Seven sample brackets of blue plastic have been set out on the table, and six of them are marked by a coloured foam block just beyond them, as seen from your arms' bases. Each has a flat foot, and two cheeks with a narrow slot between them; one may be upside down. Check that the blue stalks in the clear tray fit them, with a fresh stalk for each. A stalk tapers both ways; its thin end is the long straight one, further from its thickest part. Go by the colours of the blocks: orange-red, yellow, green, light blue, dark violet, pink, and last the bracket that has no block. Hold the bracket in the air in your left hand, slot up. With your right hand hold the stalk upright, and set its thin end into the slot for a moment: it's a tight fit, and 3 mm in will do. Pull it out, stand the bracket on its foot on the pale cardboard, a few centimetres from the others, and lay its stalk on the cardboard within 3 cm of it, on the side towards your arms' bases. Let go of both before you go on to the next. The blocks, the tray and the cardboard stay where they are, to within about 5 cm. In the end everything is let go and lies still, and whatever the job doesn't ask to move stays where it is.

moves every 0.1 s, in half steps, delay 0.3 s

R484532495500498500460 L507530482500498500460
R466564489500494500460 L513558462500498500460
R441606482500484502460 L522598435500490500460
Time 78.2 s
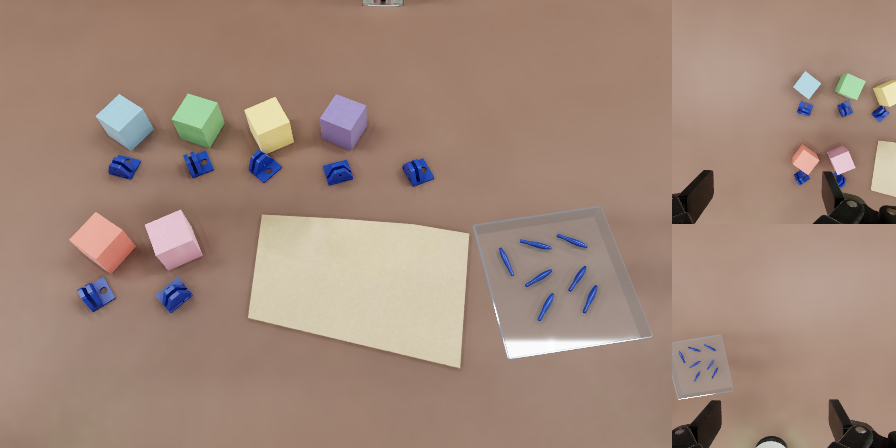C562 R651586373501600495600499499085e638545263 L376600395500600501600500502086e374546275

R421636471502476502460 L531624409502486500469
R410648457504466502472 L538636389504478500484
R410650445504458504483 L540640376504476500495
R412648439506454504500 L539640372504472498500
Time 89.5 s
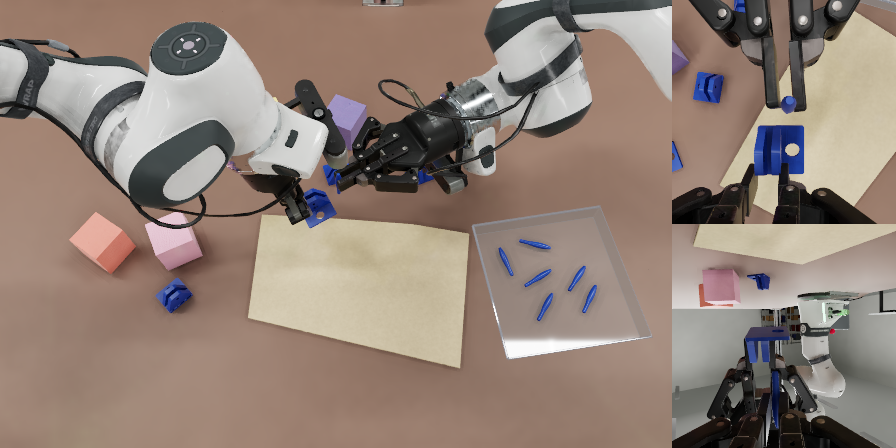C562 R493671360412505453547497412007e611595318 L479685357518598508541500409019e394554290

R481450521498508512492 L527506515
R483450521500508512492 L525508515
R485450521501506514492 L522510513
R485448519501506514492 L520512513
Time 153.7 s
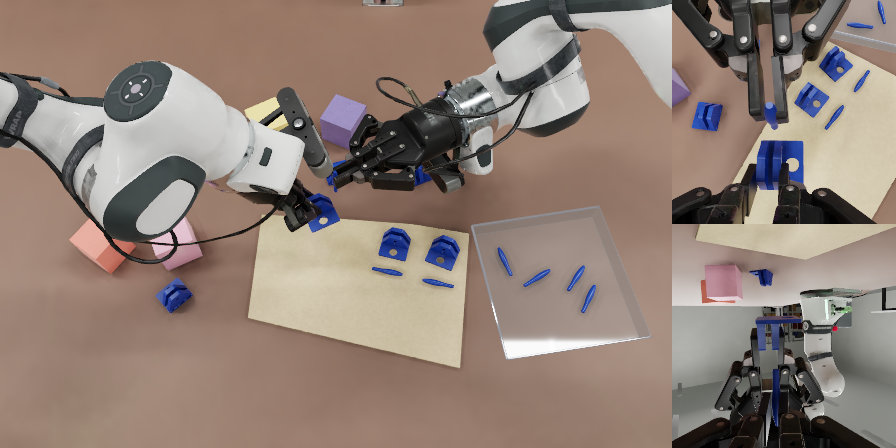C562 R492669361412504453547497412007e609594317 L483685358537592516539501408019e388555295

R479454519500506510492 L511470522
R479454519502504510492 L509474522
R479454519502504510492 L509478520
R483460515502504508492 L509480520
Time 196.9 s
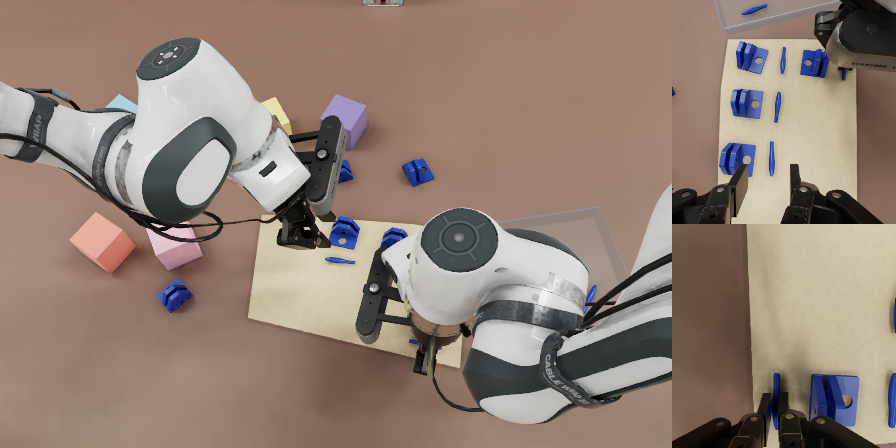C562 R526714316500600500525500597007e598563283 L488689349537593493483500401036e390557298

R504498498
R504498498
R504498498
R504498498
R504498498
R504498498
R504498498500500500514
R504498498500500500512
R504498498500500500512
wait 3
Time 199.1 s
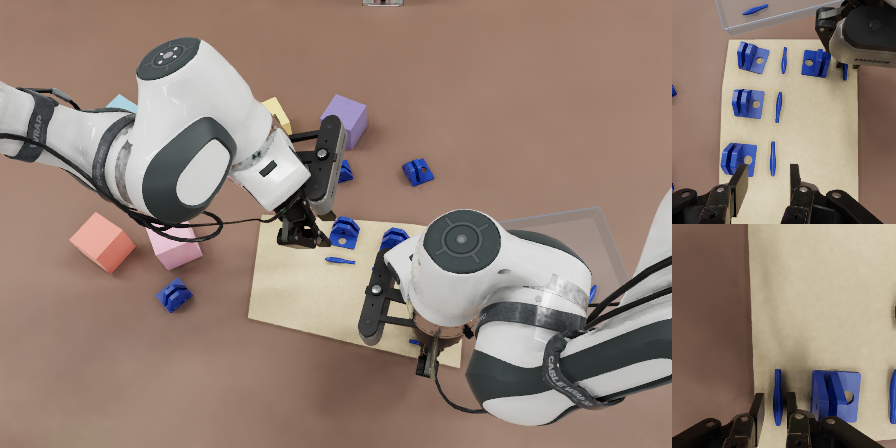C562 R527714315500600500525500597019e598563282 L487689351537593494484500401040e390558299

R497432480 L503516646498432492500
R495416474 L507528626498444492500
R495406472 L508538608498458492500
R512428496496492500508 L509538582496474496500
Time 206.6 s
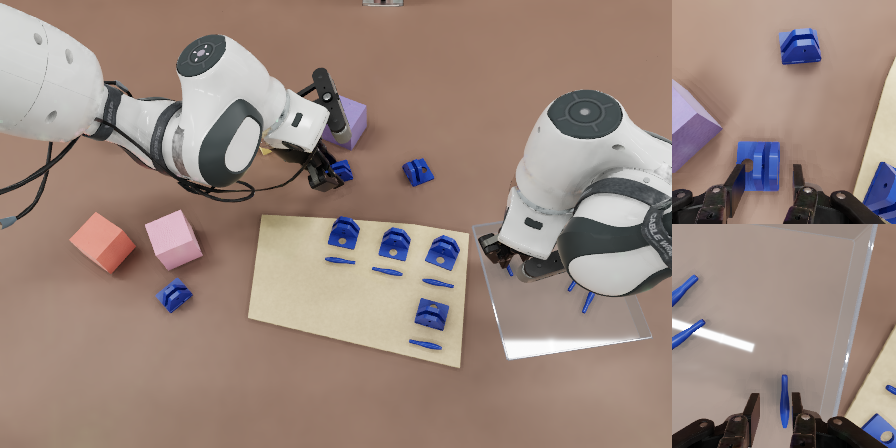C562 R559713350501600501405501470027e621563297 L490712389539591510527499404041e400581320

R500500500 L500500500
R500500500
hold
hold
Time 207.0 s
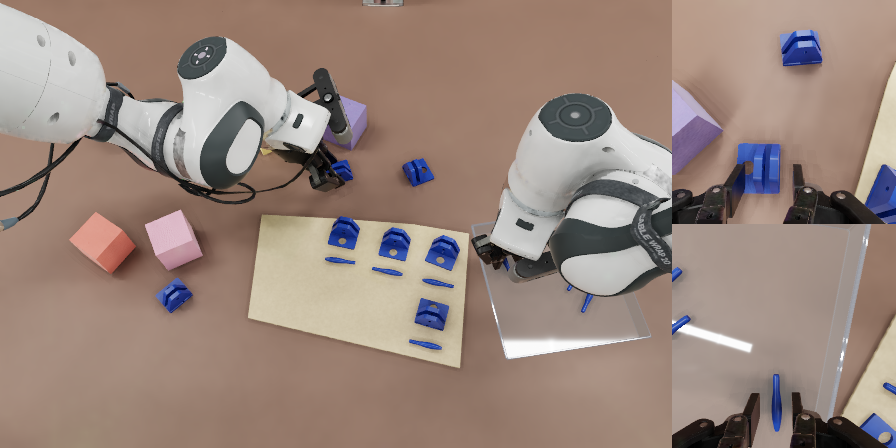C562 R557715351500600500405500470027e620565299 L490712389539591511528500404041e401581320

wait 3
R502500498500500500472 L500500500500500500460
R502500498500500500472 L500500500500500500460
R502500498500500500473 L500500500500500500460
R506502498500500498487 L500500500500500500475
R508502498500500498492 L500500500500500500481
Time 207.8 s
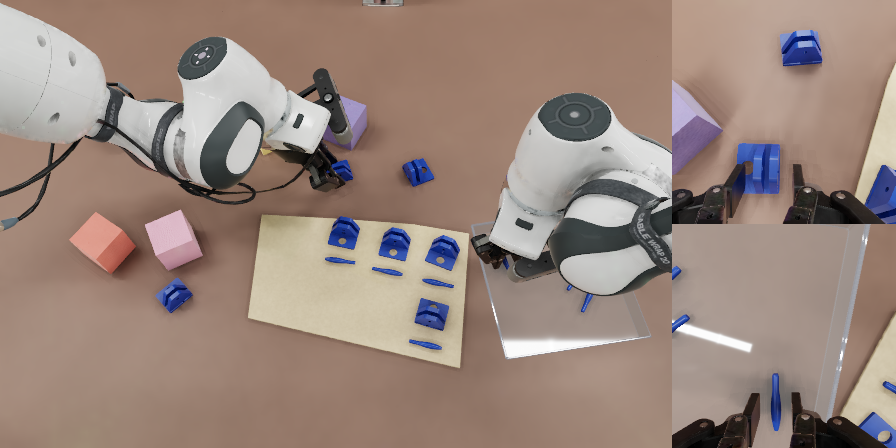C562 R556715351500600501405500470012e620565299 L490712389539591511528499404026e401581320

R508502498500500498492 L500500500500500500481
R506502498500500498492 L500500500500500500481
R506502498
R506502498
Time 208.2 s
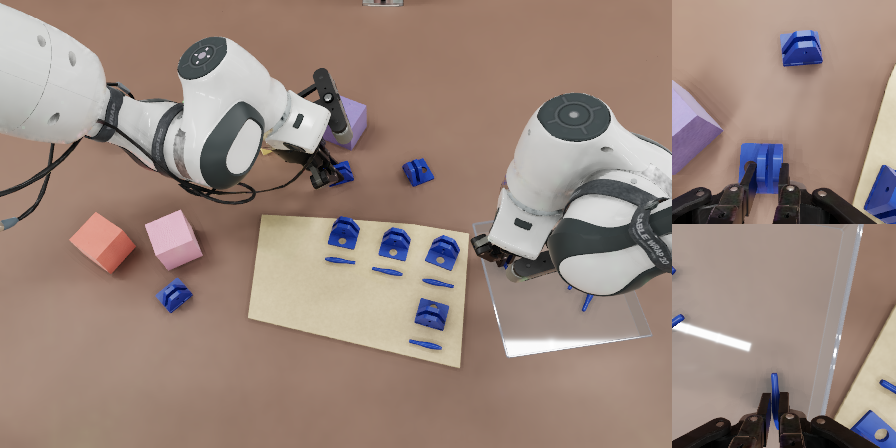C562 R556715351500600501404500471008e620564298 L490712389539591511528500404019e401581320

R506502498
R506502498
R506474498 L500492500
R506446498 L500486500
R508420498500516498492 L500474500
R504394498500534500492 L500464500
R504374498500564500492 L498448498
R506364494502588500492 L498438494
R506366488490608510492 L496428488
R503372484481618521492 L493422484
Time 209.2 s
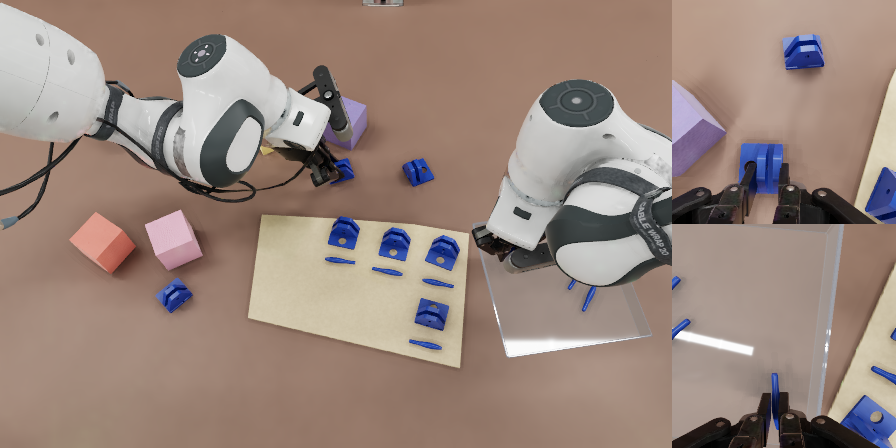C562 R556707352500600499401500485008e621561294 L490710390540591512528500404019e401580319

R501384486471622527492 L487420476
R500394492465624527492 L481420469
R486408497457624526492 L472428455496498500490
R470418499451624524492 L466434443496496498490
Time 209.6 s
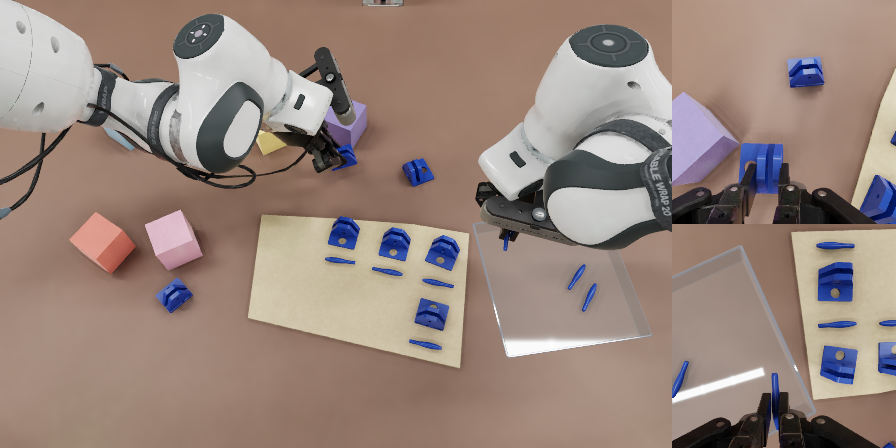C562 R555691352489599492410494543007e623554285 L492701392540591513528501404019e400576316

R452428504443620522492 L457448429496494496490
R438434510435618522492 L453456422496494496490
R431442517427612519492 L449468418498492496490
R427452523421610517492 L449476416500492496490
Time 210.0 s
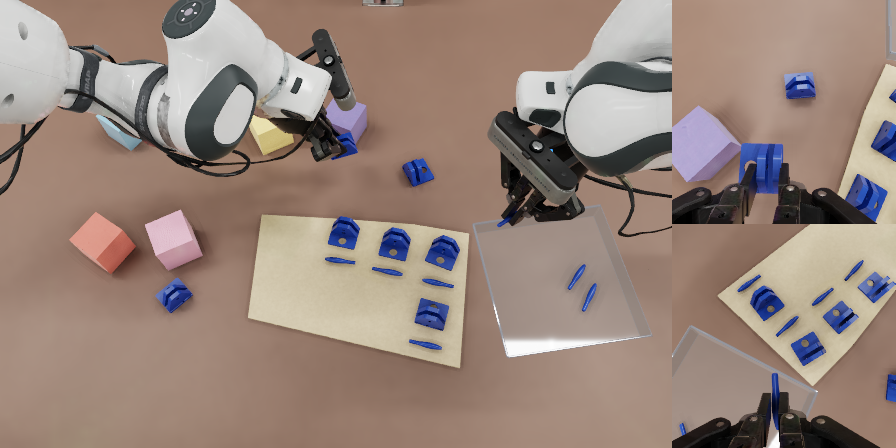C562 R553681352469593482457503590007e626552281 L491692388541590514529501404019e397569311

R423462529412606515492 L447482414502492496490
R419466533408602515492 L447484416502492496490
R419468537402596512492 L445486418502494496490
R417464539396592510492 L445486420502494496490
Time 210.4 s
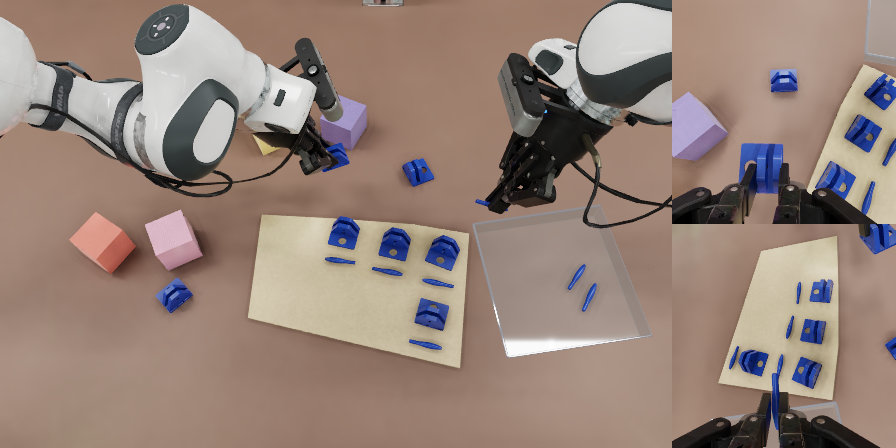C562 R545675352451582472513538591007e627553284 L488689379543589515533500406019e393563306

R417460539392584508492 L445486426
R415456541388580506492 L447486430504496500490
R415454541384572504492 L456486438
R414454543380566502492 L464486441504498502490
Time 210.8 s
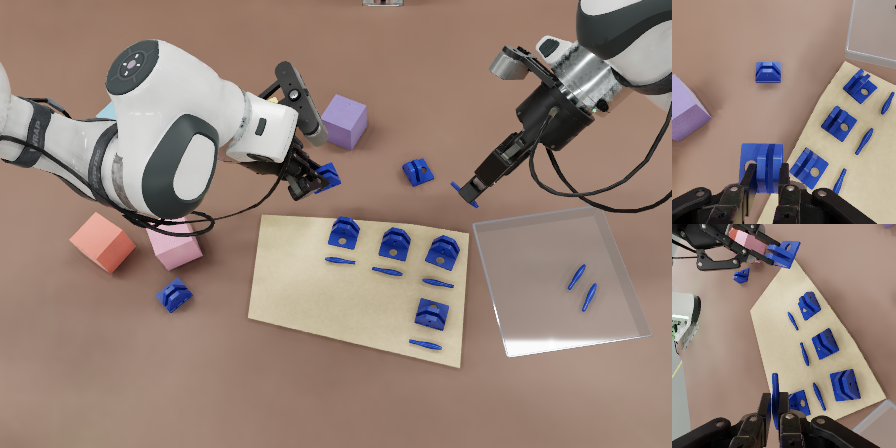C562 R535673355433565463549575544007e628560294 L485688369546587517537498407019e390559302

R412452545378558500492 L476488457
R410450547374552499492 L489488470504498502490
R404450550372544497492 L493490486
R398448550372538495492 L500492494
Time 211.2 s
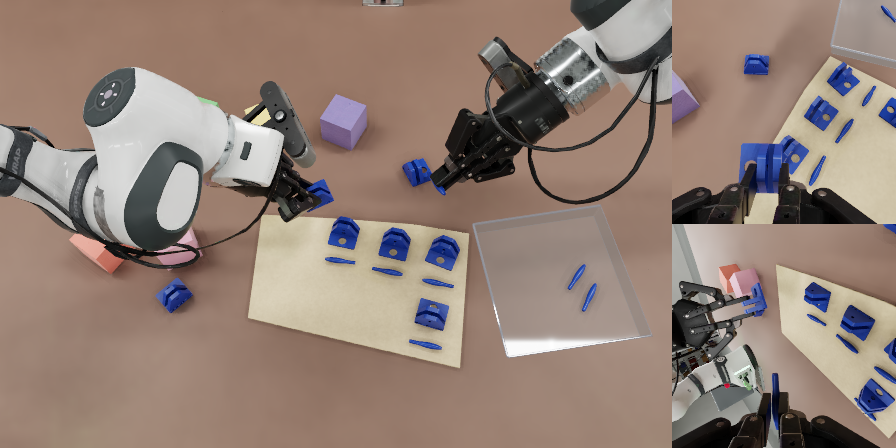C562 R525669358421543457556578474007e628569305 L483687361547586518539498408019e387557299

R394454546380528496492 L502492498
R393456542390520498492 L506492502
R399464532414514501492 L508488506
R403468528436510504492 L508486508
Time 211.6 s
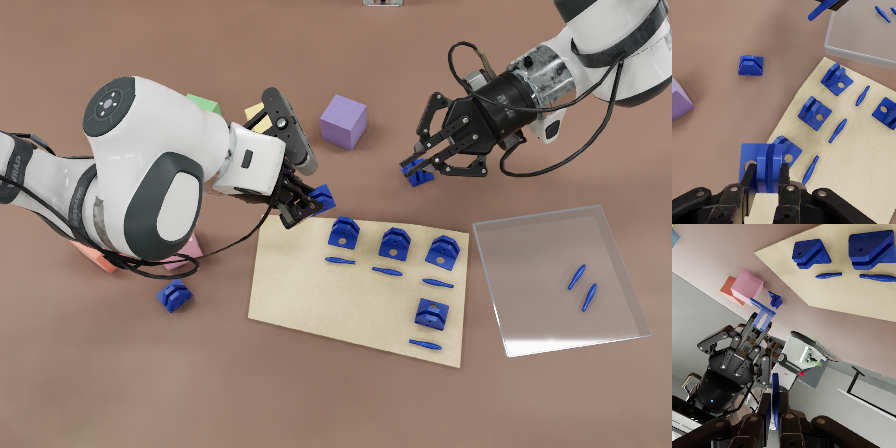C562 R513665362413519454550536421007e626581314 L484687360547586518538499408019e388557298

R411474517462506507492 L504484504
R414476509480506511492 L500484502
R426474509492506510492 L496480500
R436474510496508510492 L494478498
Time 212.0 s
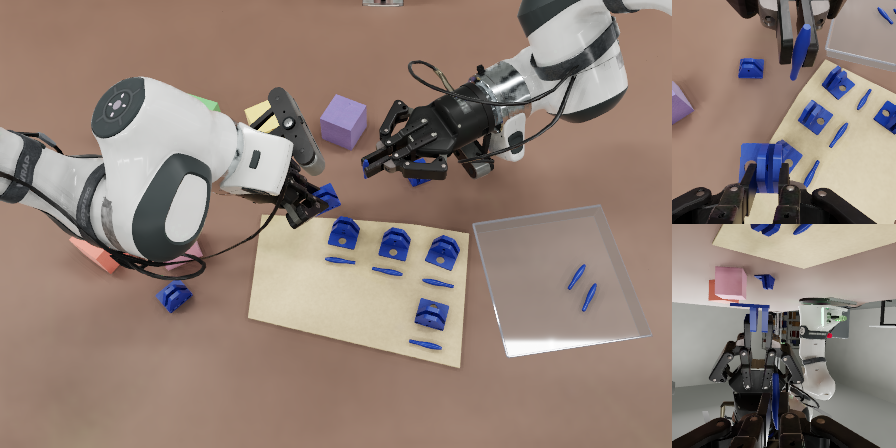C562 R500667363412506453547501412007e621592320 L486686361547586520539500408019e390557298

R451472516498508510492 L494474498
R459470518498508510492 L494472496
R469468523498508510492 L494470494
R475466525500510510492 L494470492
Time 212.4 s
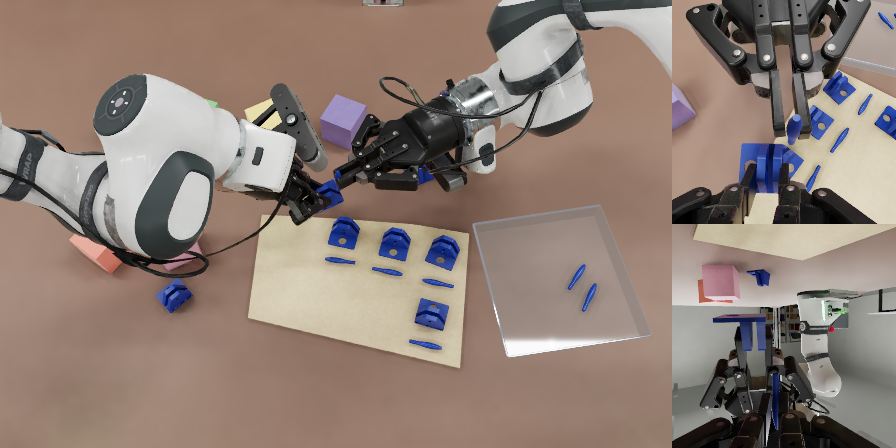C562 R492669360412504452548498412007e617597321 L487685362547586520539500408019e390557297

R479464527500510510492e496498498 L494472492
R481462525500510510492 L494474490
R481464523500508510492 L492478490
R483466523502508508492 L492484490
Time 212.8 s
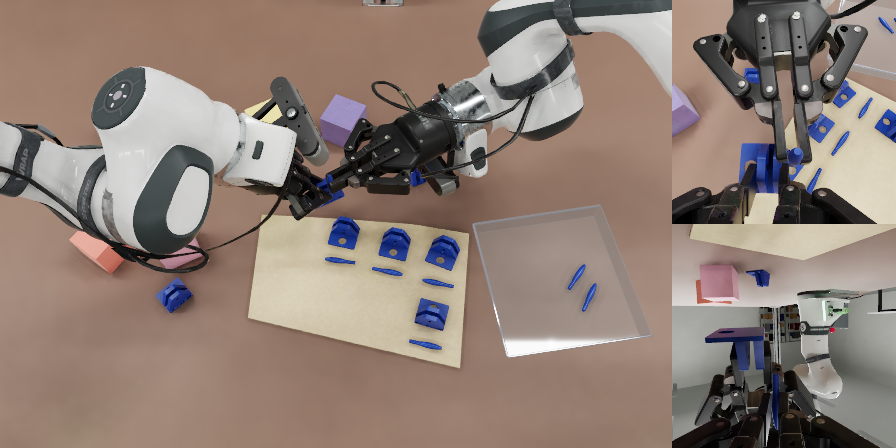C562 R491670360412503452548498412007e616598321 L487683362547586521539501408019e390556296

R487472518502506506492 L492486490
R492480510502504506492 L492488490
R496488504 L492488490
R500494500 L492488492
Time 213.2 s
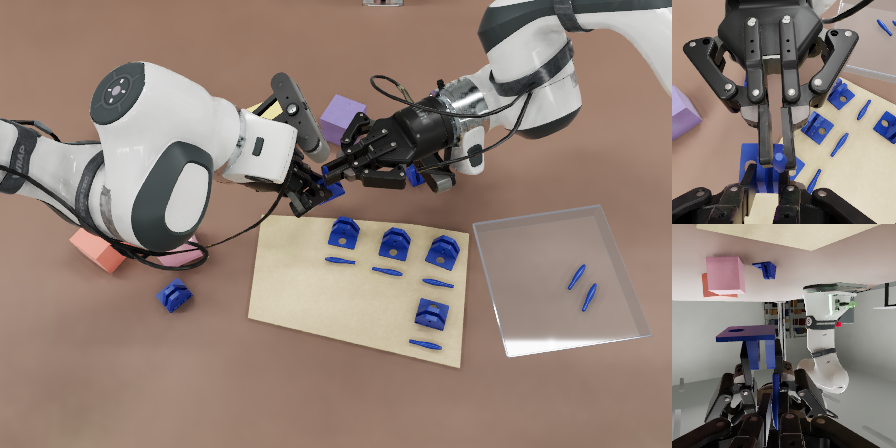C562 R489667362411501455545498411007e616598321 L487681362547586521539501408019e390555294

R500498498 L492490494
R502498496 L490496498
R502498496 L490502498
L492508498
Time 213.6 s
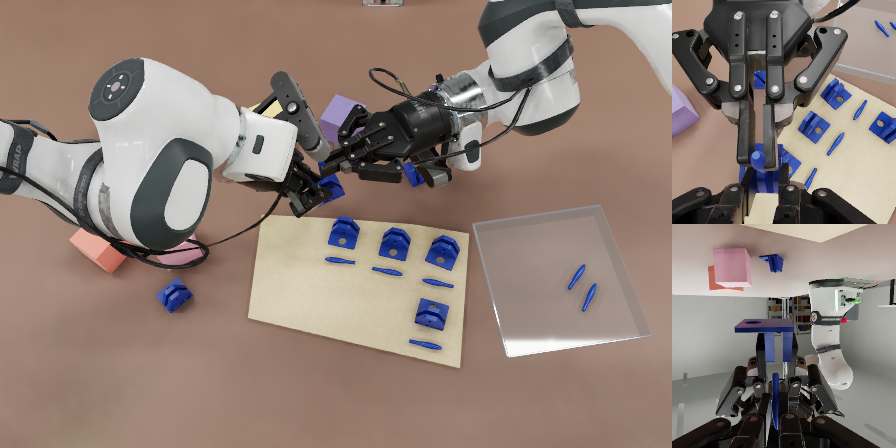C562 R488665363410500456544500410007e615598321 L487680361546586520540499408019e390554293

L494508496
L496506498
L500504500
hold
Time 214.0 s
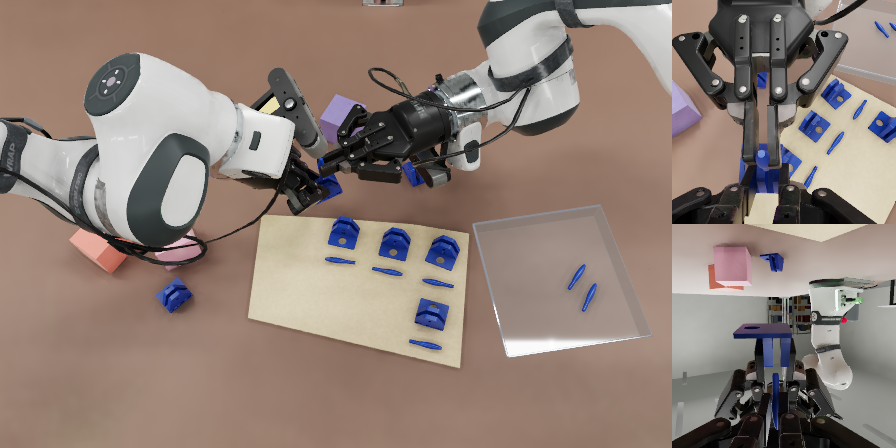C562 R488665363410499456544500410007e615598321 L486679361546587519540499408019e390554292

hold
hold
hold
hold
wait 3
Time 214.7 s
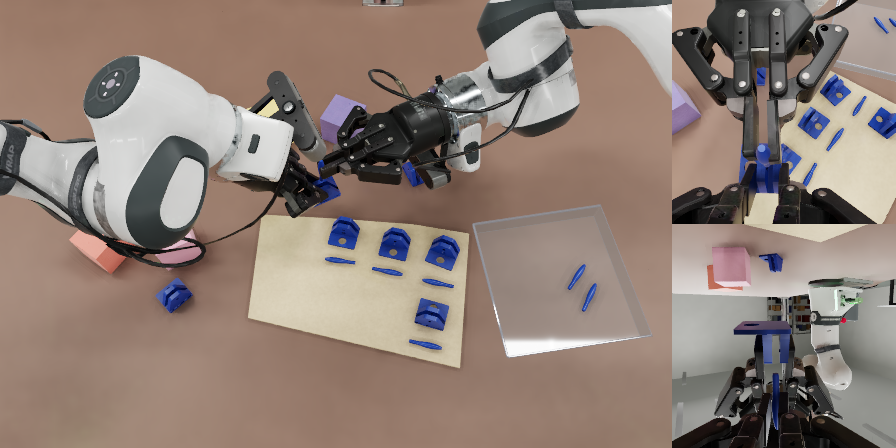C562 R488665363410499456544500410007e615598321 L486680361546587519539500408019e390554292

L502496500
L502490500
L502488500
L502486500
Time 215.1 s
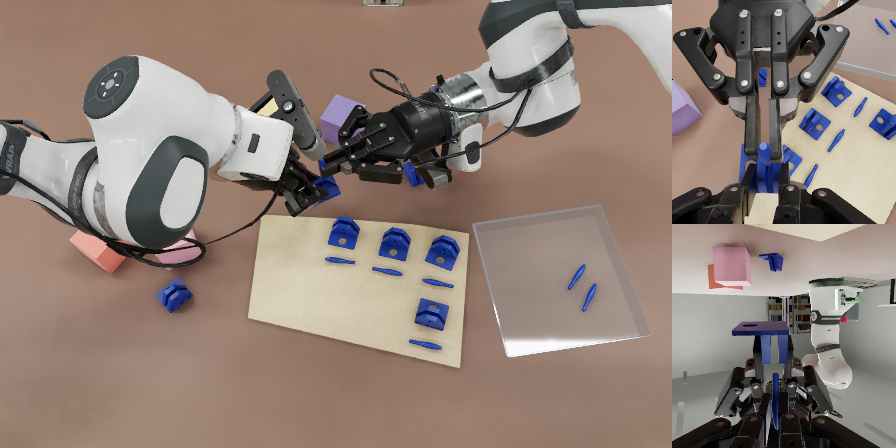C562 R489665363410499456544500410007e616598321 L486680361546587520540500408019e390553292

L500484502
L498484502
L498482504
L498482502
L498480502
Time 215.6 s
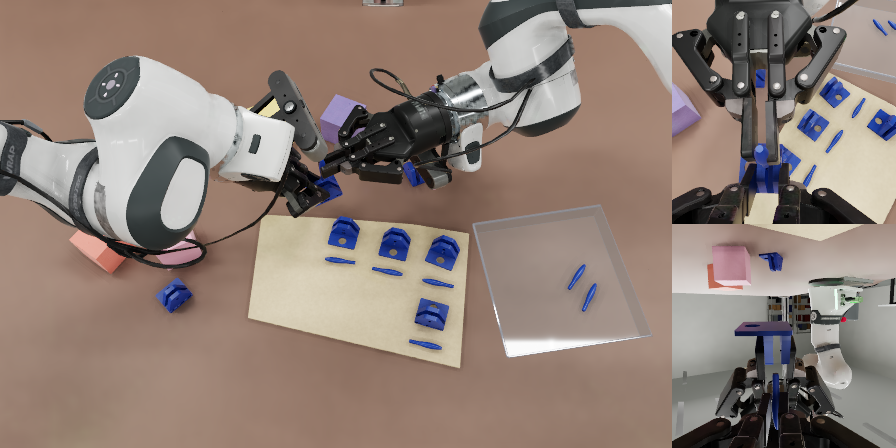C562 R489665363410499456544500410007e616598321 L486679361546586520539500408019e390553292

L498478502
L496478500
L496478500
L496482498
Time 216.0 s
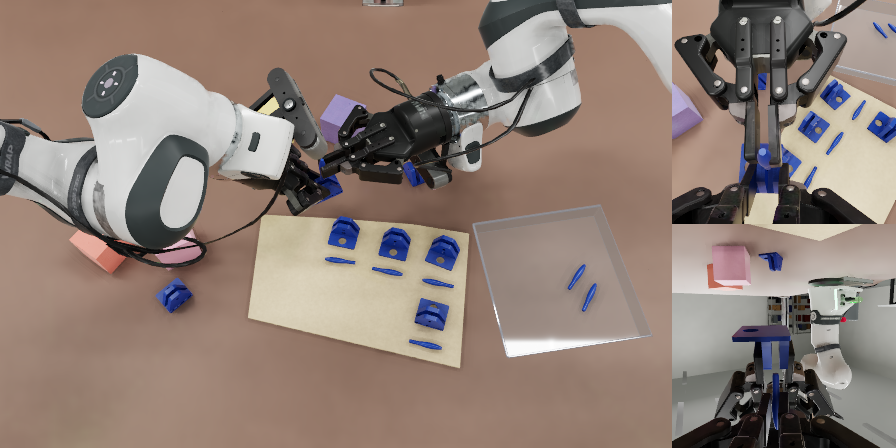C562 R489665363410499456544500410007e616598321 L487678361546586520540500408019e389553291

L494486498
L494488498
L494490498
L494490498
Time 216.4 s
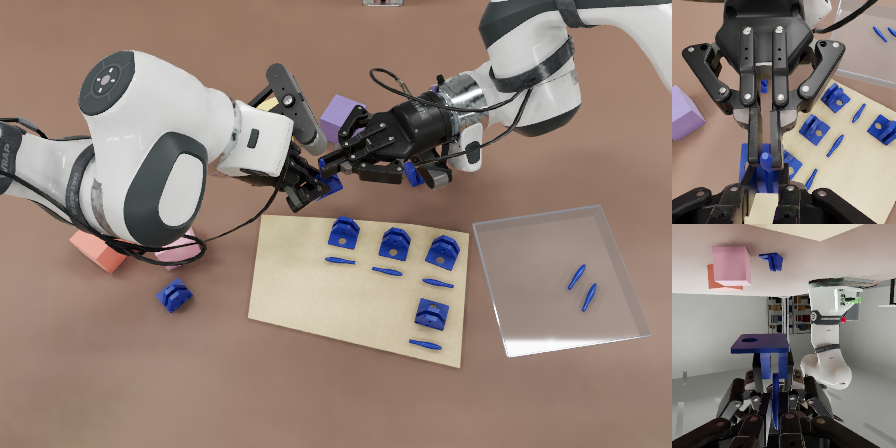C562 R489665363410499456544500410007e616598321 L487676361547586521540501408019e389553290

L496490498
L496490498
L500492500
L502494500
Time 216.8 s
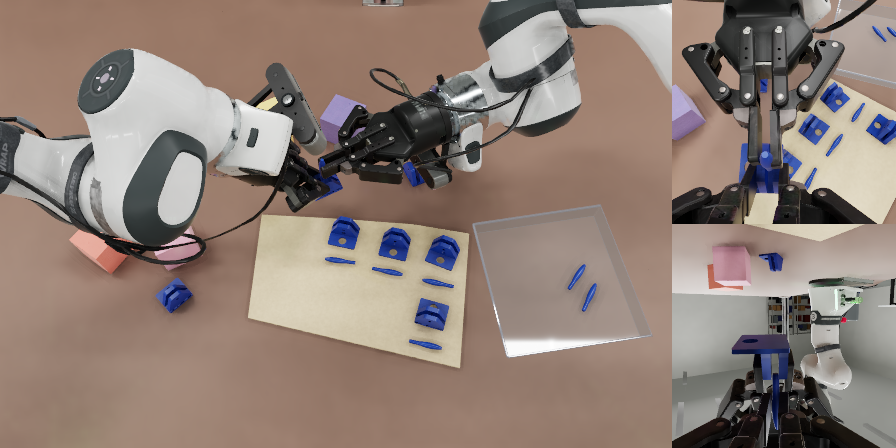C562 R489665363410499456544500410007e616598321 L486676361546586520540500408019e389552289

hold
hold
L502502502
L502502502
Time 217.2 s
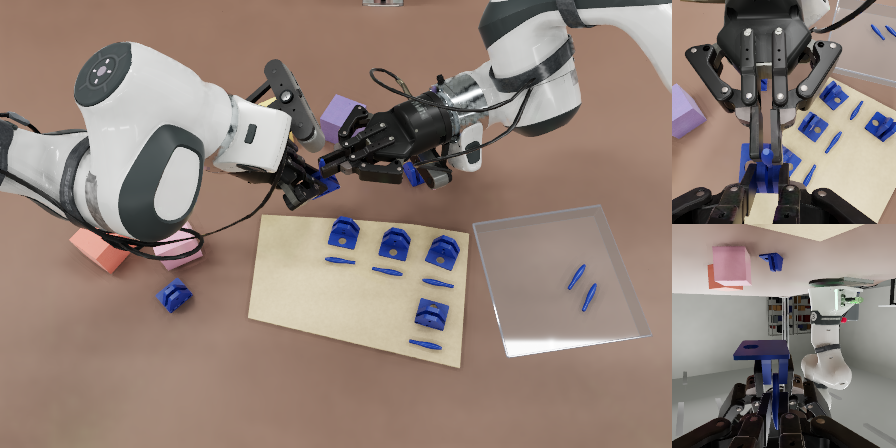C562 R489665363410499456544500410007e616598321 L486675361546587520539500408019e389552288

L502502502
L502502502
L502502502
L502502502
L504502502
L504502502
L504502502
L502502502
L502502502
L502502502
L502502502
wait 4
L500506500
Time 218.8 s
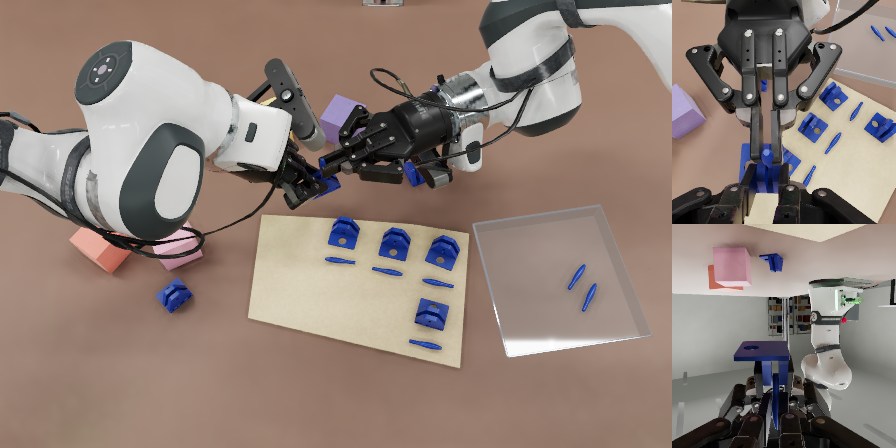C562 R489665363410499456544500410007e616598321 L486675361546587520540500408019e389552288

L500510500
L500520500
L500526500
R498496498 L500532502
R498492498 L502536502
